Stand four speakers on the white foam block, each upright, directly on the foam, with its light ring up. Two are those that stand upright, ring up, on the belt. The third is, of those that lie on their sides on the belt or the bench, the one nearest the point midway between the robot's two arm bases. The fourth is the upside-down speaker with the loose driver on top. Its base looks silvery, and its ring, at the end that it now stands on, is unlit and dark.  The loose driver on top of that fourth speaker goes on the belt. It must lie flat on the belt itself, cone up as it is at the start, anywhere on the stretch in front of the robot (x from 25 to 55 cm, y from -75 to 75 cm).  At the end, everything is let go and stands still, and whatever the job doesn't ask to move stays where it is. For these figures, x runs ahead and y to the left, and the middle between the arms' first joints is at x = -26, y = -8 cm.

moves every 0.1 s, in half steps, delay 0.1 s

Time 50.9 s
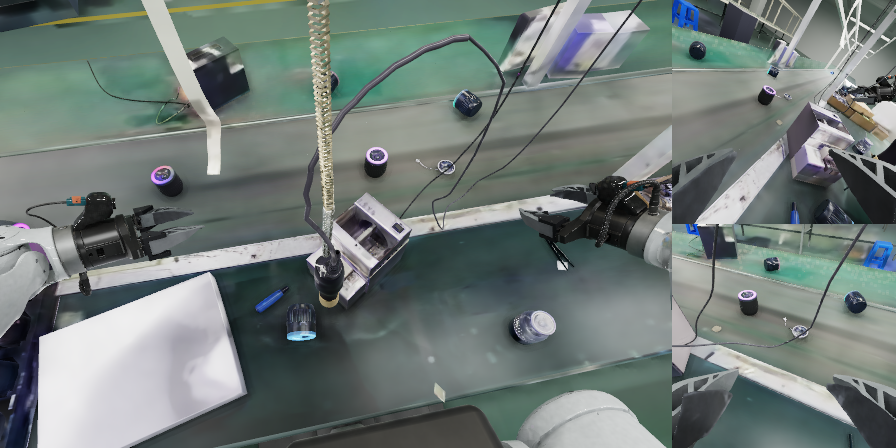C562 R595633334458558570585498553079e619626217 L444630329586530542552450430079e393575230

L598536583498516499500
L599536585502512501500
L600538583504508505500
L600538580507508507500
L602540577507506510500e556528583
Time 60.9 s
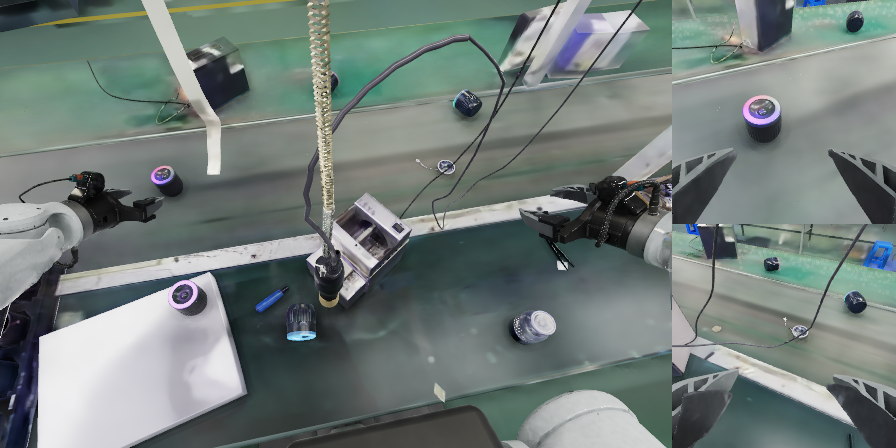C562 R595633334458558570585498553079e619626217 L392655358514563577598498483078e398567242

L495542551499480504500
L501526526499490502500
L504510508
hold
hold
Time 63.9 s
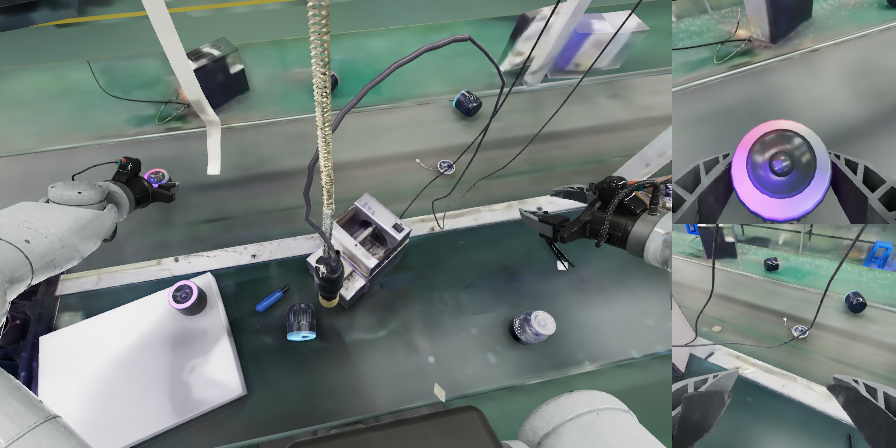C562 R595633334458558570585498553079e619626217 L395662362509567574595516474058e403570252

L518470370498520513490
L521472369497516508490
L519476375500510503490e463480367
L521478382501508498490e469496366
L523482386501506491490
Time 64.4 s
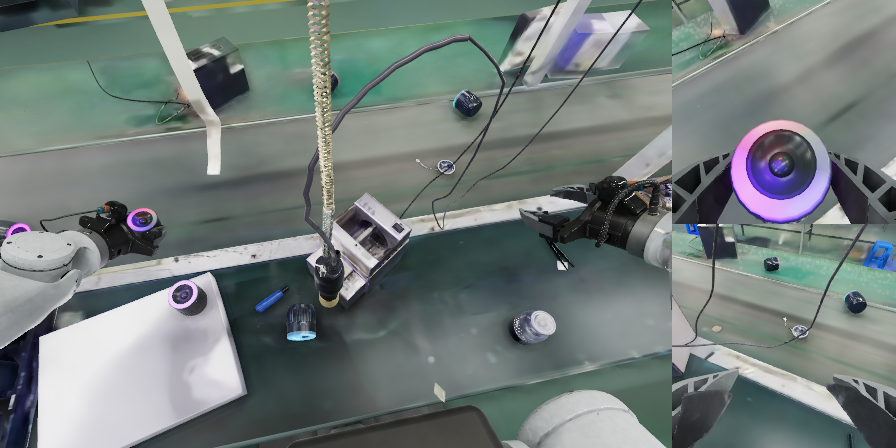C562 R595633334458558570585498553079e619626217 L399658332513569571590521463058e398558228

L523480386503504490490
L522488378502500487490
L522490370500500483490
L520502374499498477490
L519510383499494474490
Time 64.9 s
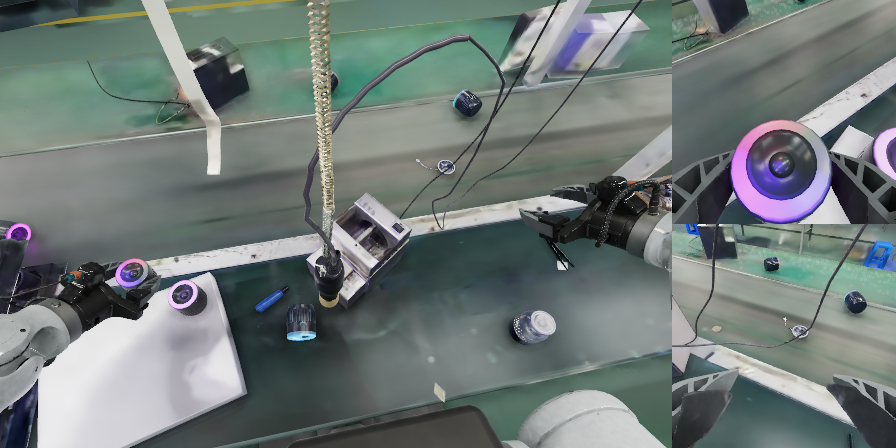C562 R595633334458558570585498553079e619626217 L407655299526564572592506461058e401550210

L511528424499494482490
L504540464498496489490
L503534490
L501526496
L500512500
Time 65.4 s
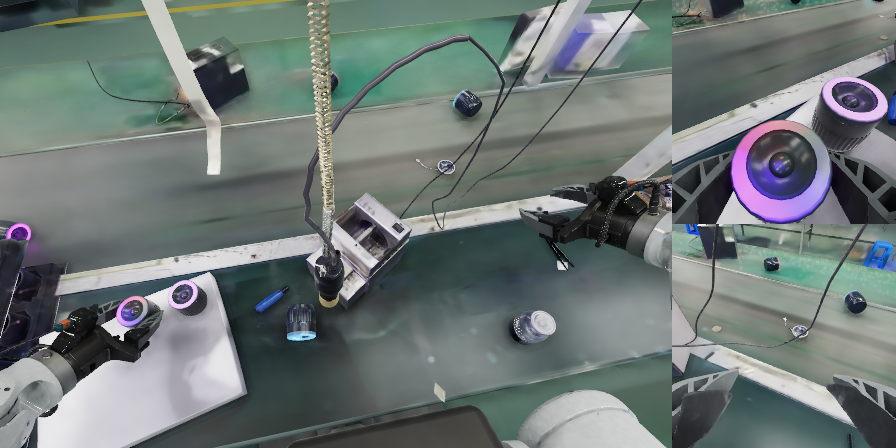C562 R595633334458558570585498553079e619626217 L408662292529563572593499463058e401550207

hold
hold
hold
hold
R497510490511502495500 L500500500502500501522
R495518484523504492500 L500500500500500500522
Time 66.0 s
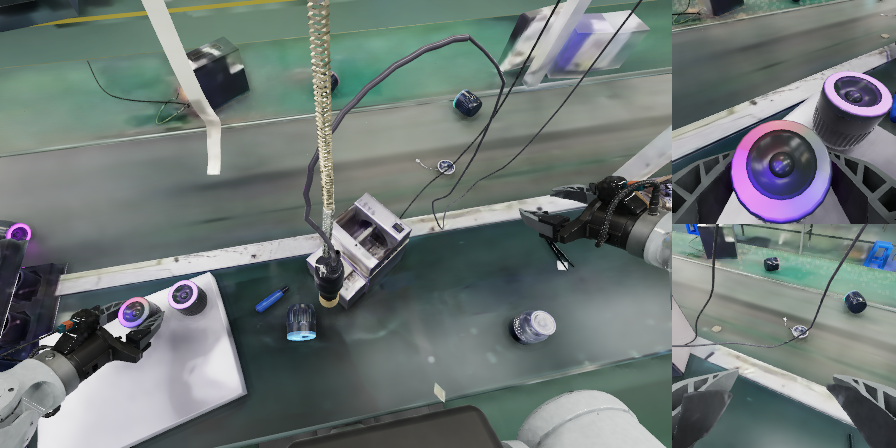C562 R595634333460554574585492552079e612629211 L408662292529562573593500463068e401550207

R487536471537504487500 L496490485498500499518
R479550465545506483500 L490478473
R474560447541506485500 L480462453
R477560436539506487500 L475450440
R493556411527506490500 L473456446
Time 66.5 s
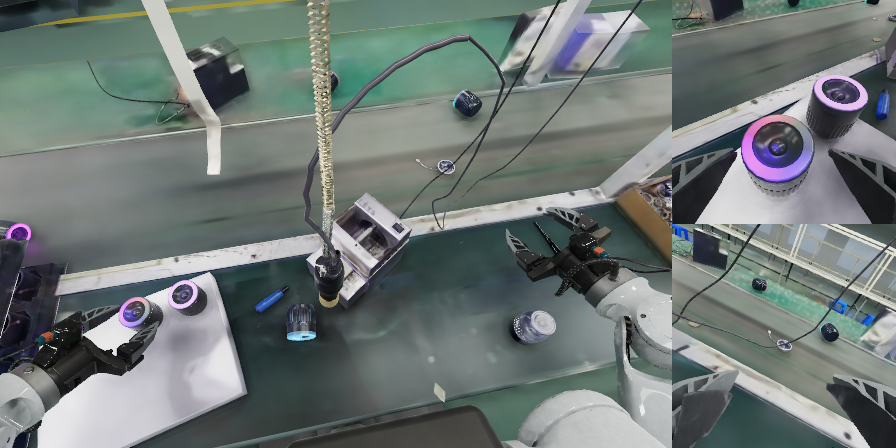C562 R592643324470528591583461539079e593634191 L405655284530562572593499462078e405545205

R502554388512506494500e388452399 L478466459
R522536378492508497500 L489482477
R533520373475508504500 L496494492
R542502375463504507500
R548496376453504510500
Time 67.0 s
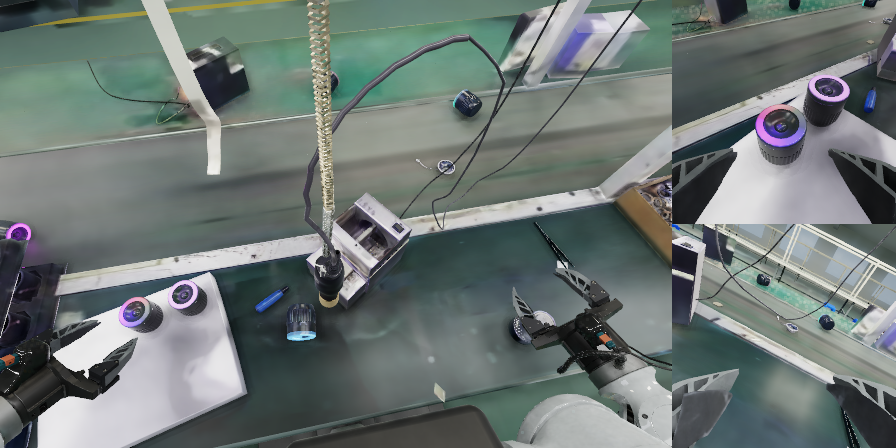C562 R596650295472535589586467540079e574621171 L402650278530563572593499463078e410540203

R552488384445504512500
R553486390438504514500e528432486
R541492426450502511500e538472503
R528490468467504508500
R509498487482502504500
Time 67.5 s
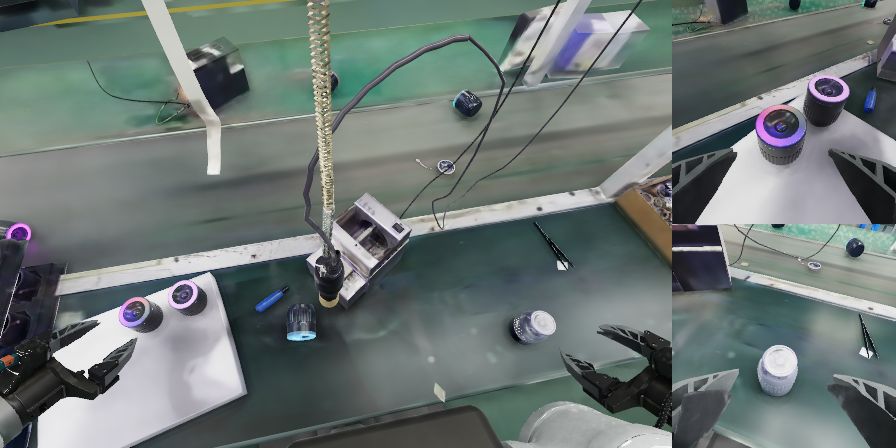C562 R605648272467567567589499545079e578605166 L402650278529563572593499463078e411540203

R504500495e508506503
Re500514503
R500496503
hold
hold
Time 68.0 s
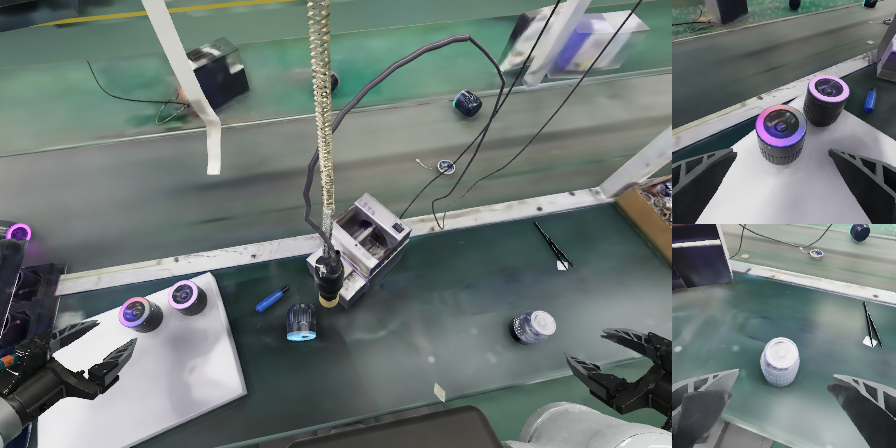C562 R606648272468569565590499544079e581606167 L402650278529563572593499463078e411540203

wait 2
R493514513
R485528524
R473542537e511554518
R469548542e512564524
R468540548504496505500
R472538542
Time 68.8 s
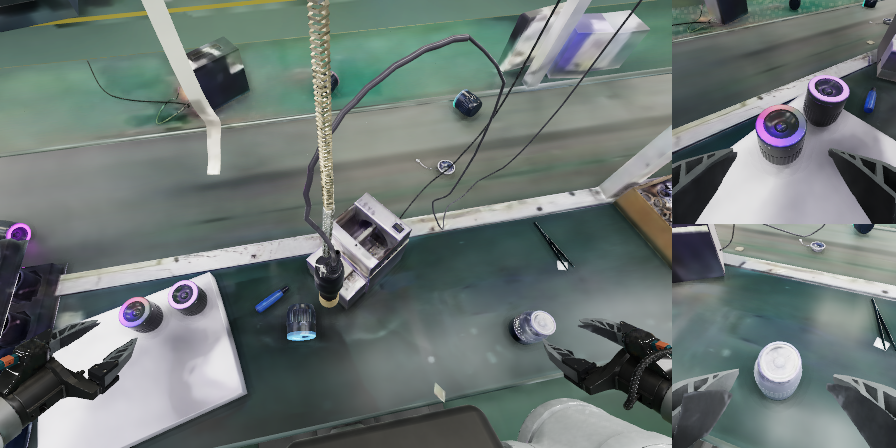C562 R600658281468569565589500545079e583614170 L402650278529563572593499463078e411540203

R480530530
R485522521
R492512511500498500460e500520510
R495504504500498500460e496514505
R499500502500500500460
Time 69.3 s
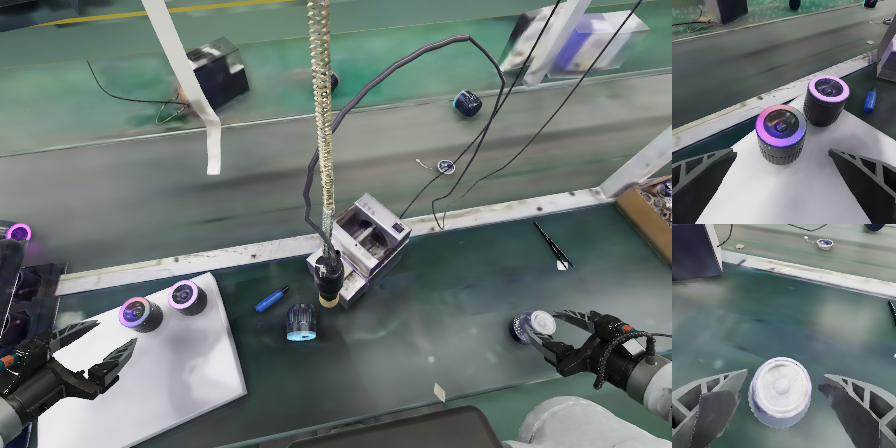C562 R598662285467568565589500546046e585618173 L402650278529563572593499463078e411540203

R500502500500500500460
R500502500500500500460
R500502500500500500460
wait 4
R500484507502502501490
R501466513503502502490
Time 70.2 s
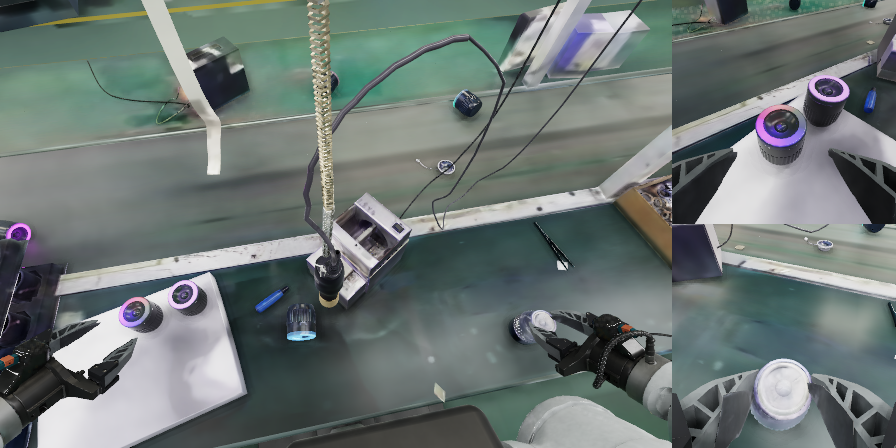C562 R598662285467568565589501545046e587620175 L402650278529563572593499463078e411540203

R504472560508504506490
R503488601513504509490
R498500629515502511490
R498506639513504509490
R495508642510504507490
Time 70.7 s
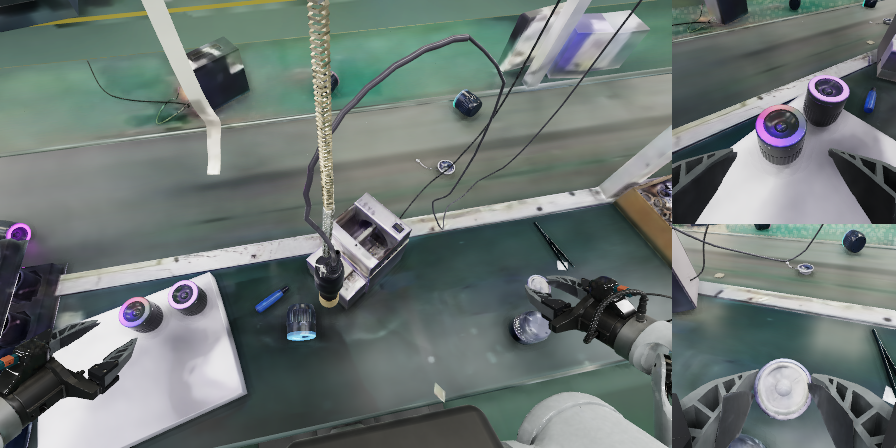C562 R600660309466560572592503540046e597630189 L402650278529563572593499463078e411540203

R495508642508504506490
R495508642506504502490
R497508641503504502490
R495508642500504500490
R497508644500504497490
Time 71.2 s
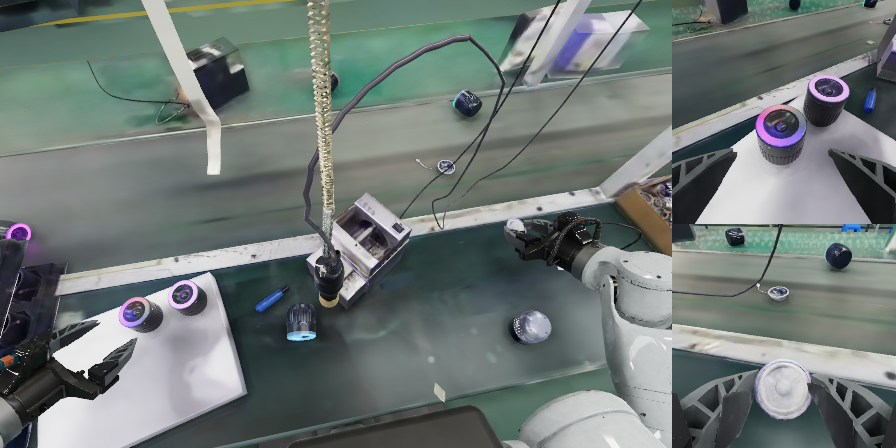C562 R600666344470558575594505534046e607639220 L402650278529563572593499463078e411540203

R495508642498504496490e524488636
R498510642494506495490e517478641
R498514632489506492490
R499516628487508491490
R499524586490506493490
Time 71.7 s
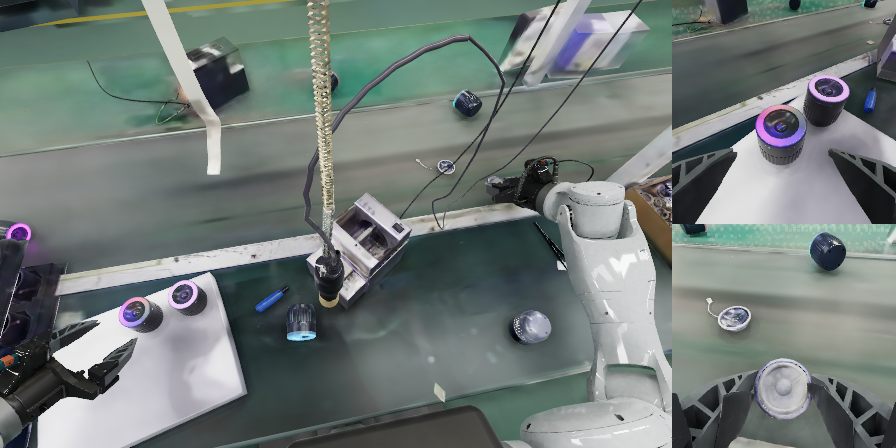C562 R600673379479567571596501528046e609637251 L402650278529563572593499463078e411540203

R498528548495504496490
R497530518
R496522505
R502508501
hold
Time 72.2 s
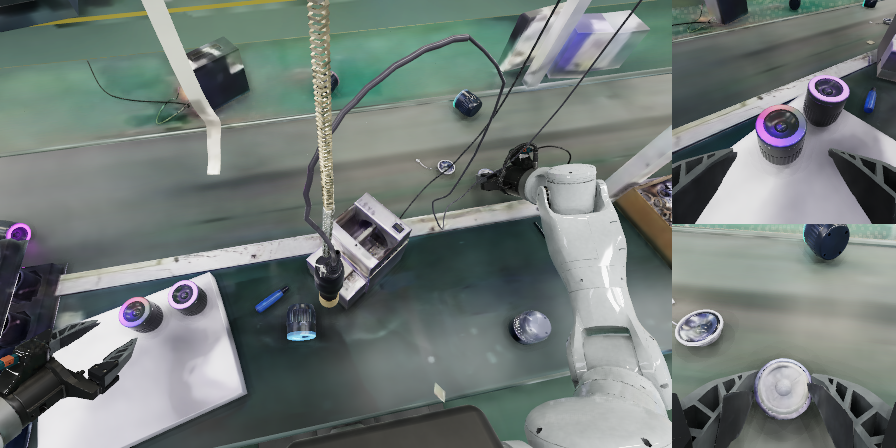C562 R599679383480569570596500527046e606636261 L402650278529563572593499463078e411540203

hold
hold
R502498501500500500534
R502498501500500500534
R500498500500500500529
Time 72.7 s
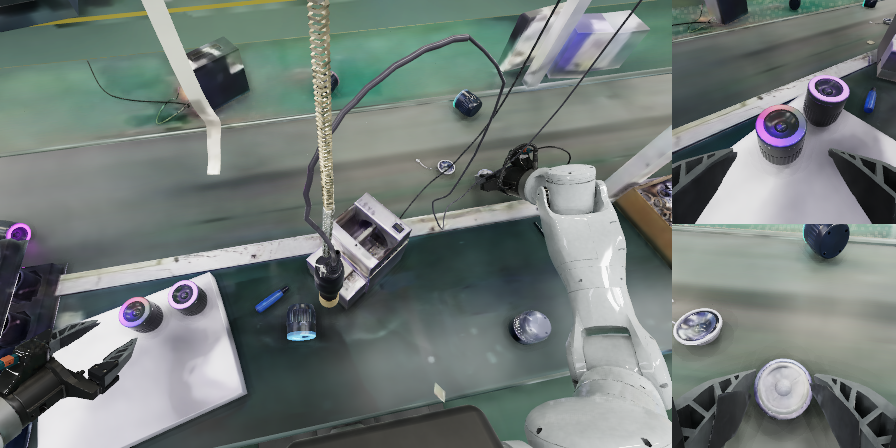C562 R600679383480569570596500527074e606636260 L402650278529563572593499463078e411540203

R500498500500500500509
hold
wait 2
R506484485
R510470470
R515452442508500499500
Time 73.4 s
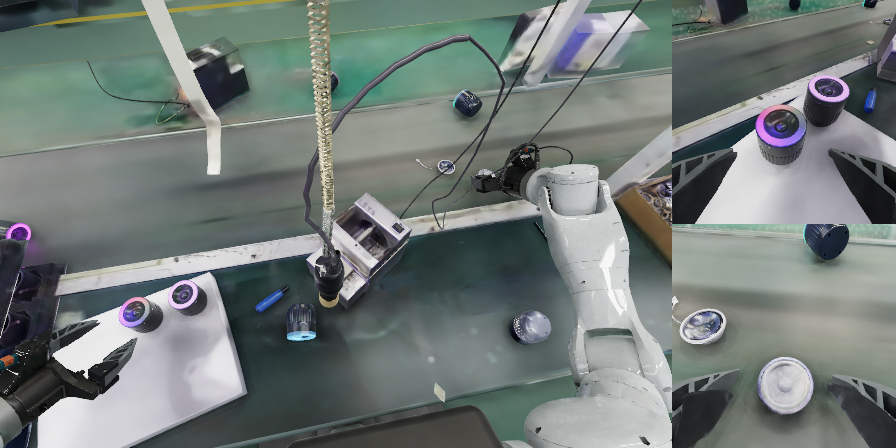C562 R600675381480569570596501527079e607637254 L402650278529563572593499463078e411540203

R516442417516502499500
R514454389520504497500
R506468376524504498500e501516342
R502482368520500500500e490504337
R506486363514498498500
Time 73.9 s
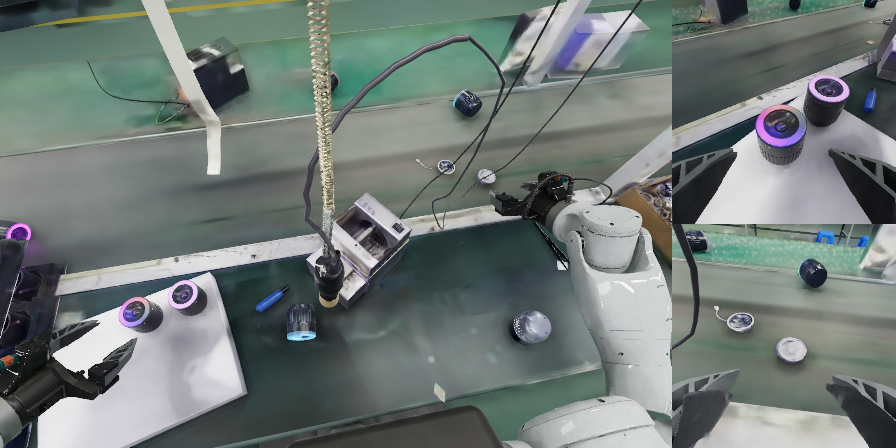C562 R601662355481554582597495526079e609638226 L402650278529563572593499463078e411540203

R509486365510496497500
R509488365504494498500
R513490366500492497500
R515490367495490496500
R518492367489486495500
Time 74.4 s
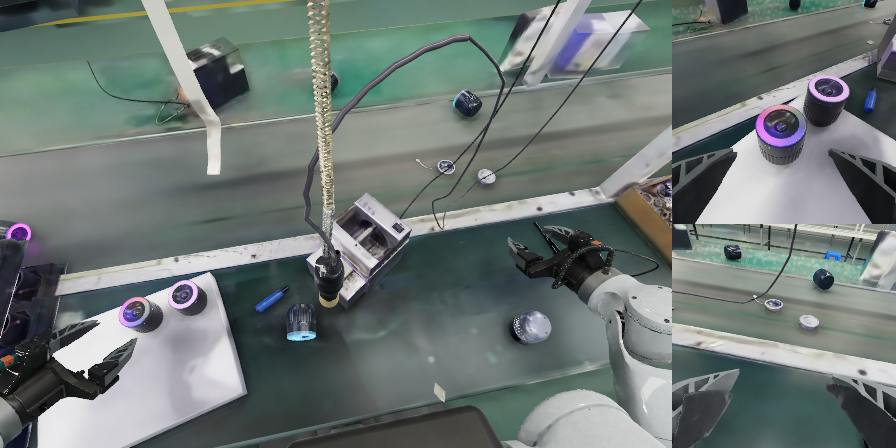C562 R602657319473551582593492536079e601628192 L402650278529563572593499463078e411540203

R518492367486482492500
R519494368480480490500
R521496369475478490500
R520500374469472488500
R521506379463468486500
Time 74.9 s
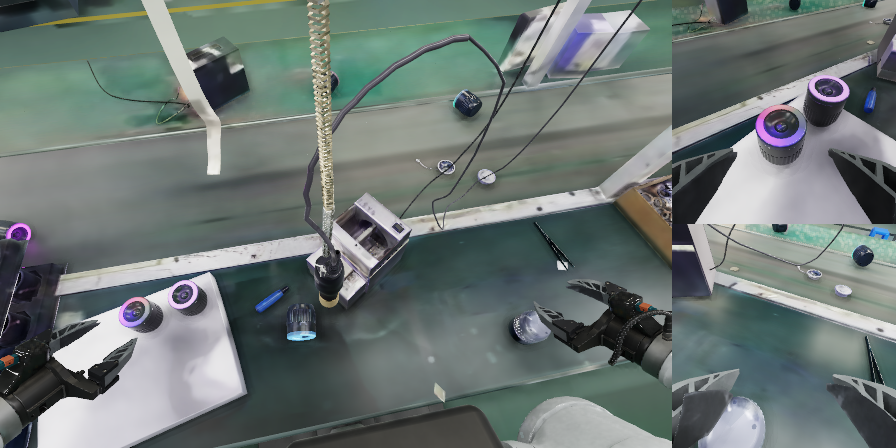C562 R604656289461566564583495556079e598614178 L402650278529563572593499463078e411540203

R514514416469472485500e514472501
R507520453475476487500e519500514
R500508490489488495500
hold
hold
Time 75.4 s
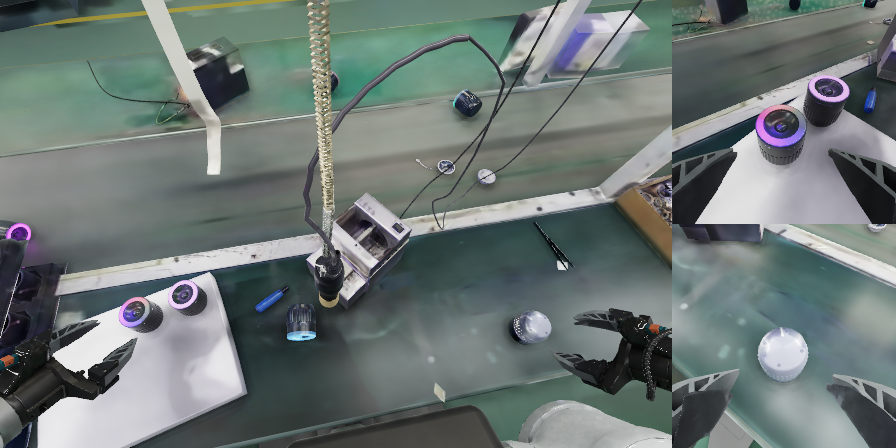C562 R605659277457579544572500569079e601607177 L402650278529563572593499463078e411540203

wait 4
R491516509
R483532517
R468546524
R463552527e497546515
R463550527e495550516
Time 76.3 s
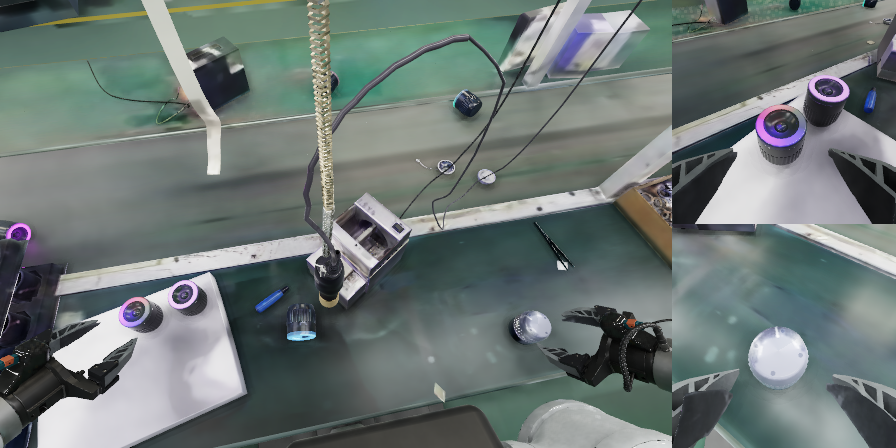C562 R602668281459581543572500569079e602610179 L402650278529563572593499463078e411540203

R462542532503500502500
R472534522
R478524514
R487512508500498503460
R493504503500500503460
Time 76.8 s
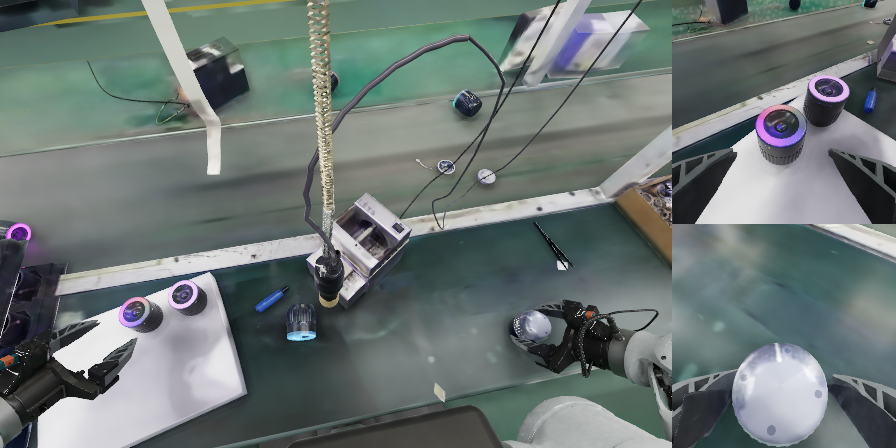C562 R597675286459580544573499569061e602616182 L402650278529563572593499463078e411540203

R497500500500500500460
R497500500500500500460
R497500500500500500460
R497500500502500501460
hold
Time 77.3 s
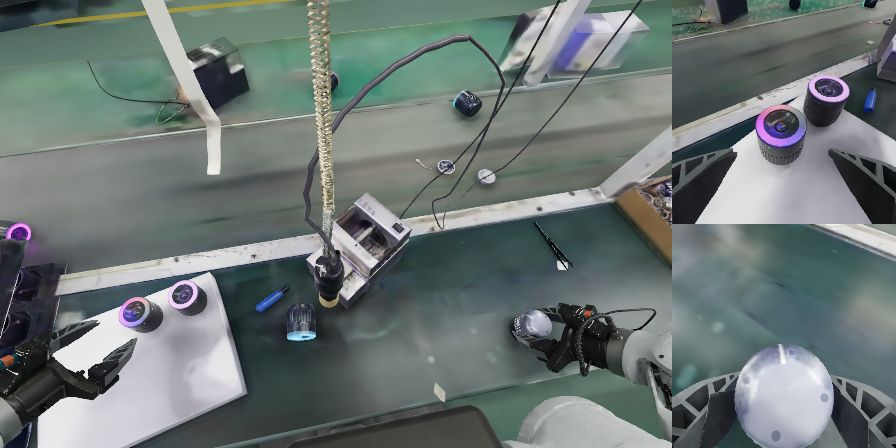C562 R597675286459580545573499569057e602616182 L402650278529563572593499463078e411540203

hold
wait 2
R496478502499498504490
R494458501498496506490
R472430514500480520490
R443414520501464536490
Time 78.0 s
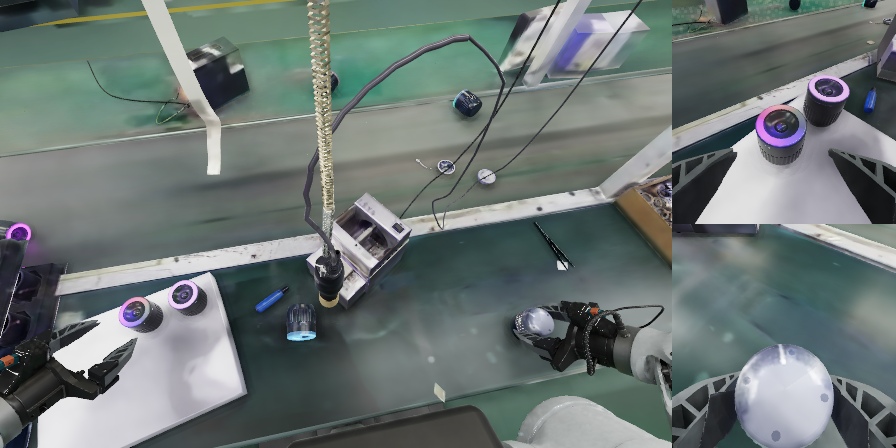C562 R592667286448575540568507573057e606616186 L402650278529563572593499463078e411540203

R426412533506462539490
R413418538507464542490e561486572
R399424538509468546490e555486570 L520490510506506495500
R398434532505472544490 L540478519513512489500
R393436531504480545490 L570460536524524478500
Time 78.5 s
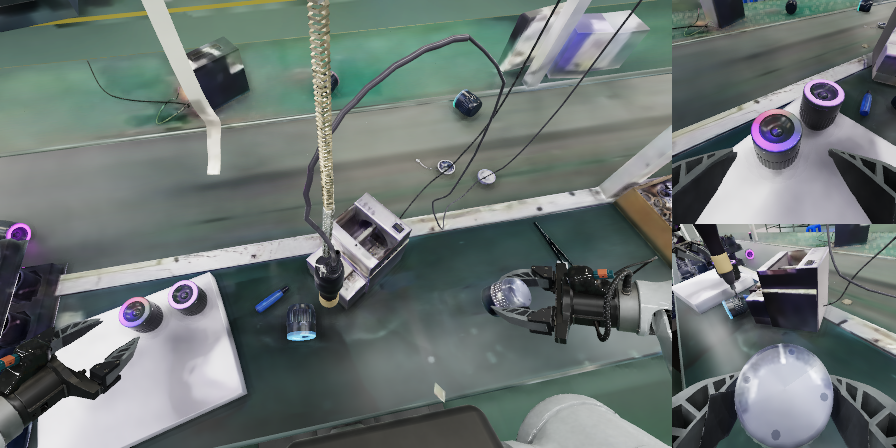C562 R565644295411540522533525591057e618617203 L409647281538556574590496456078e407544202

R391434534503486547490 L594446548534532467500
R388434532498492548490e510522551 L600440556537536463500
R386434531493498547490e505526548 L604438558537540463500
R384436524486502547490 L605434559537540463500
R384436524480504548490 L605432559534540463500e444620509
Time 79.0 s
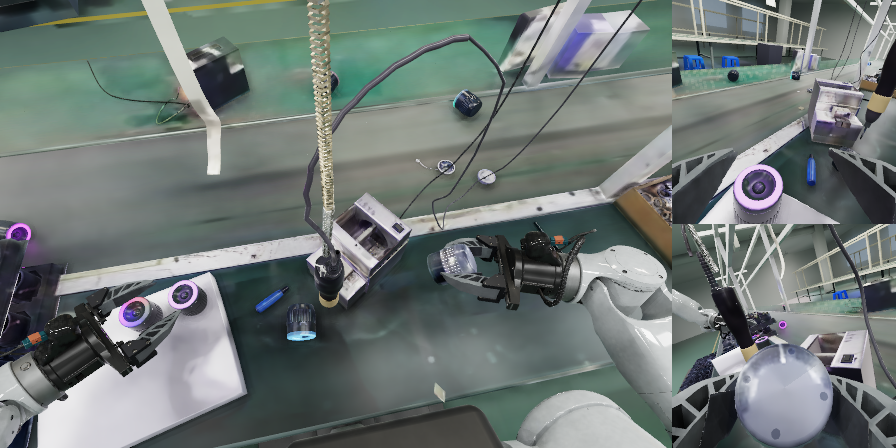C562 R539628304402503520520540590057e618625214 L433634293572518567569487429078e398561201

R383434521469506549490 L605434559532540466500e451634519
R383434521461508551490 L604430558531540468500
R381432520452506549490 L605430556528540471500
R383432521445504549490 L605430556529538474500
R389432520444498546490 L602432550526536477500
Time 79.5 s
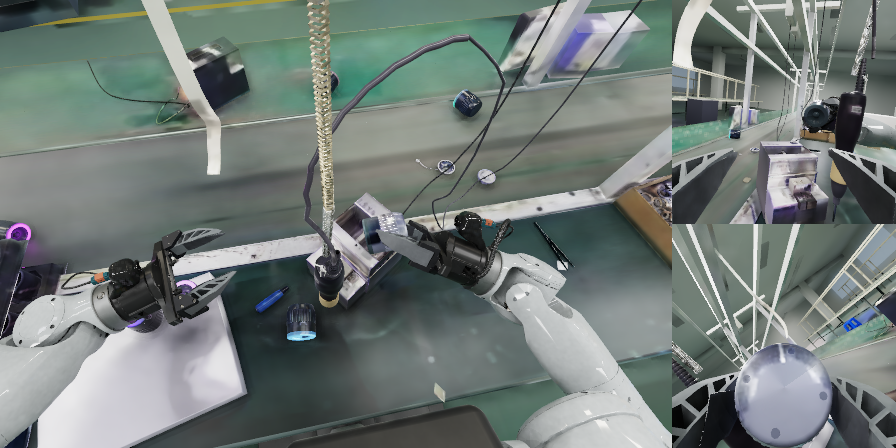C562 R507612313412471538499581558057e604642223 L465617307593480532531494405078e391600212

R392434523445494544490 L600434546524532480500
R416446520465494531490e409562540 L578450532518522486500
R439458515482496521490e426542533 L559466518511516491500e536566556
R473478510492498511490 L529486508505508496500e523538526
R492492501 L505490504
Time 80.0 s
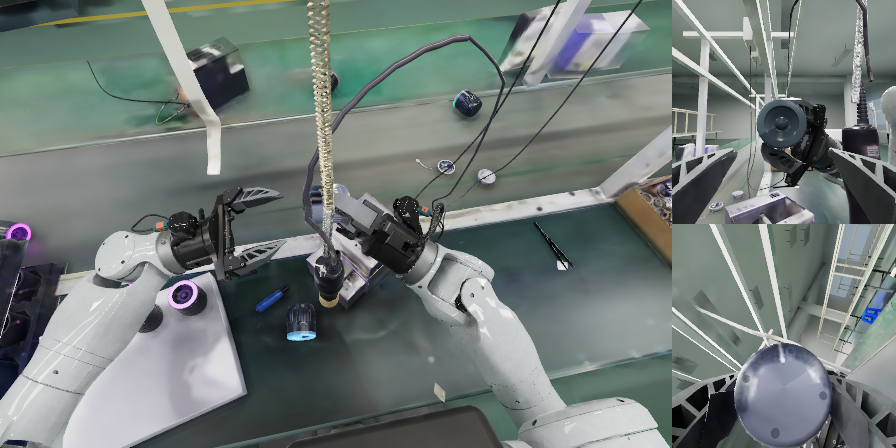C562 R491602317417464543479591537057e589654230 L480608313594469514515503401078e397622226

hold
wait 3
L516488502
L534478505
L552472506
L561476507
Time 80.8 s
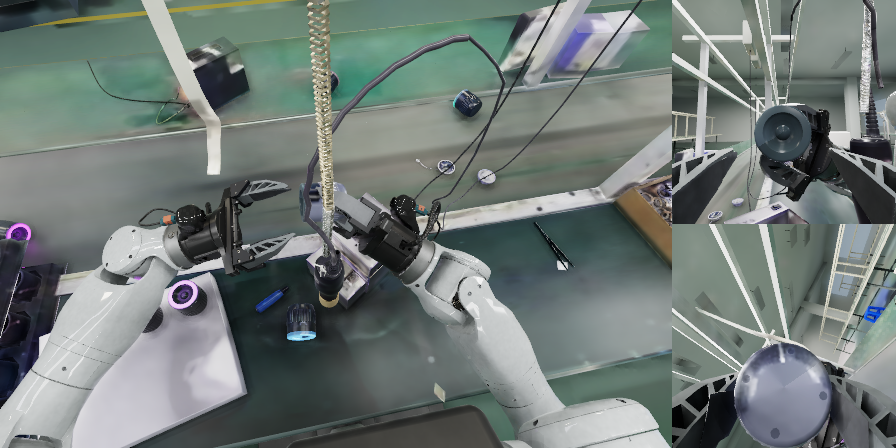C562 R491602317417464543479591537057e588655231 L485605314594469515516502401078e399625229

L561478505
L556480504
L544484505e519522519
L530490502e516520512
L513492502500500497460
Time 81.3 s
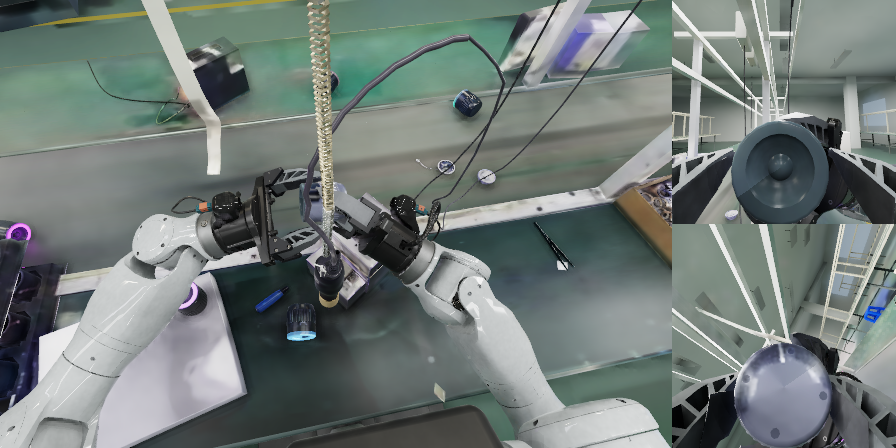C562 R491602317417464543479591537057e588655231 L498601316594469514516503401071e402628234

L504498501498500499460
L502500501500500500460
L501500498500500500460
L501500498500500500460
L501500498500500500460
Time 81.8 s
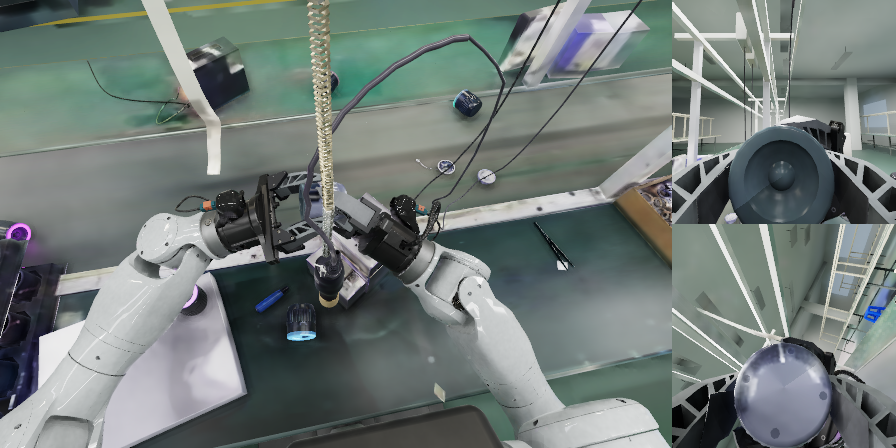C562 R491602317417464543479591537057e588655231 L498601316594468514516502401058e403629234

hold
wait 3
R500500500500500500523
R500500500500500500523
R500500500500500500518
hold
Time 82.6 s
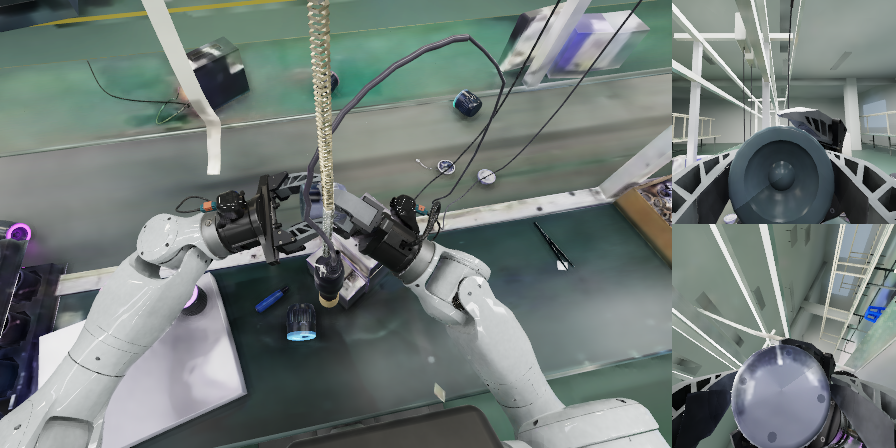C562 R491602317417463543479591537078e589655230 L498600315594468514516503401058e403629234

hold
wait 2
R515508493
R531514485
R557530470
R577540459
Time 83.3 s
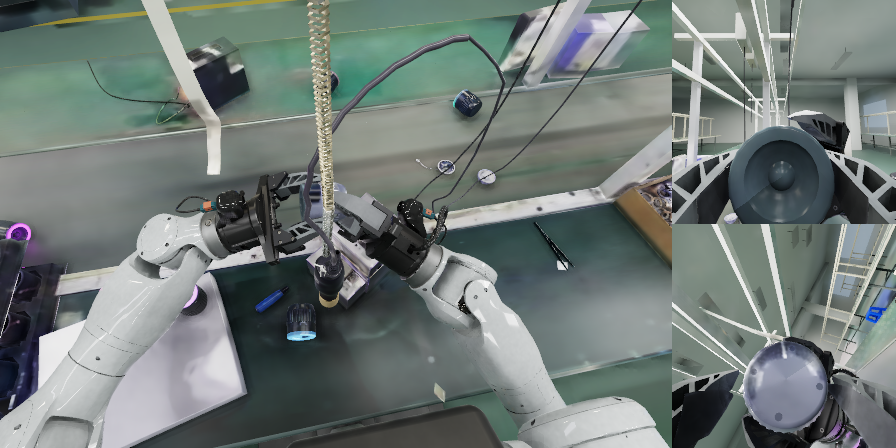C562 R497604314418462542478590538078e593651224 L498600316594468514516502401058e402628233

R587552455 L480498498498498503490
R594554452 L458496494497498508490
R574546462 L426516476489494529490
R550536475 L405538461482490549490
R525520486 L398556446480488555490
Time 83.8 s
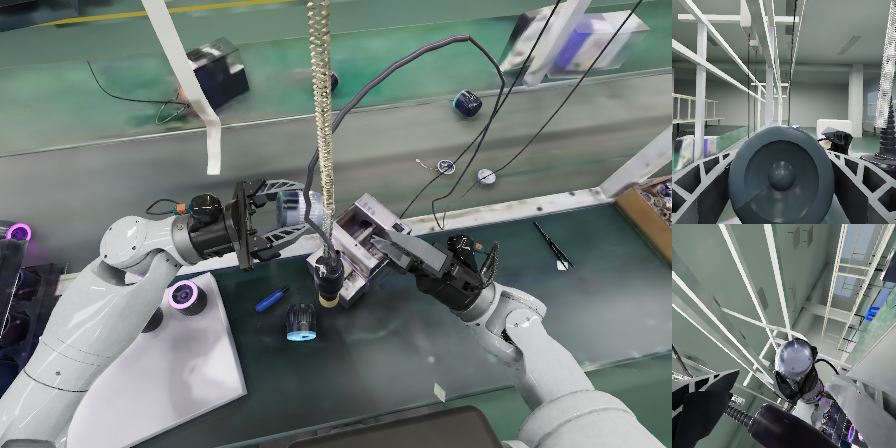C562 R517613303418463543478590537078e602640206 L482607310598494521521496402058e395610221

R508512496 L403568439479488556490e465354398
R501504498 L407578435476488554490e487326409
L407576435475486551490
L406580432476486550490
L403580432476484547490
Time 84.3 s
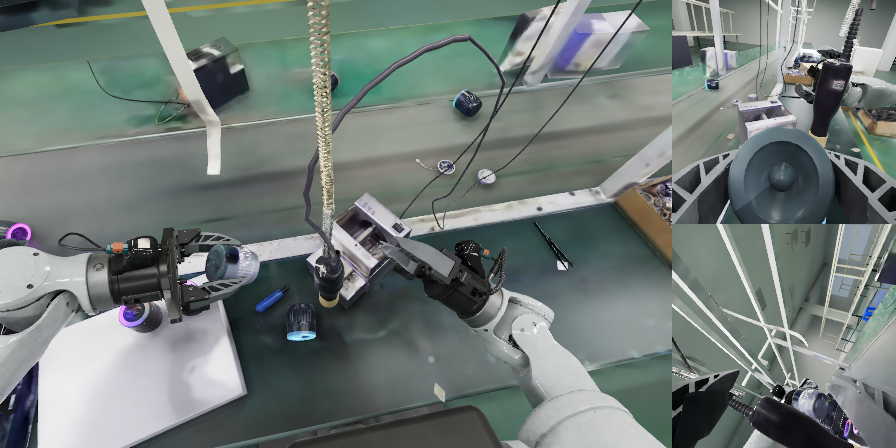C562 R518614303418463543479590537078e603638204 L459624295587540528534491407058e393574202

L402578434477480545490
L402576434480480545490
L404574435481480543490
L403574437482478541490
L410580440483478540490
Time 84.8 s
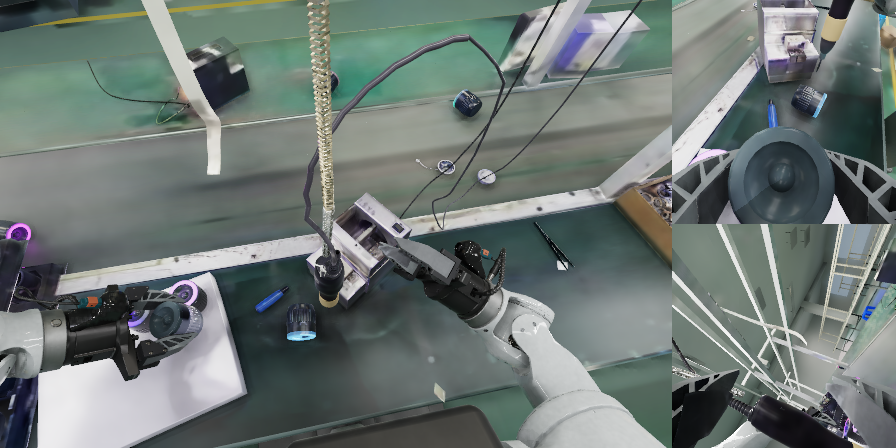C562 R518614303417463543479591537078e603638204 L432644278557576531555493417058e404550195

L417584444485478541490
L453576463487484528490
L484564481492490514490
L500544493496496505490
L504526495
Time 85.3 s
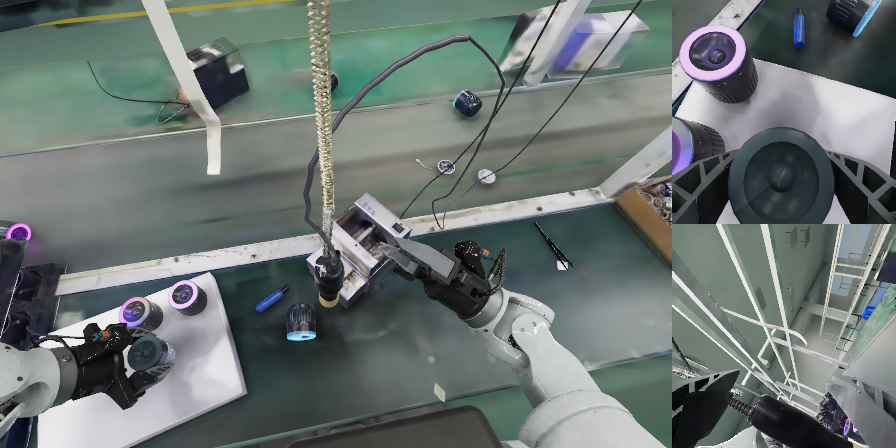C562 R518614303417463543479591537078e603638204 L421662271535589530566500424058e407546196

L501512498
L500504500
hold
hold
L500502500500500500522
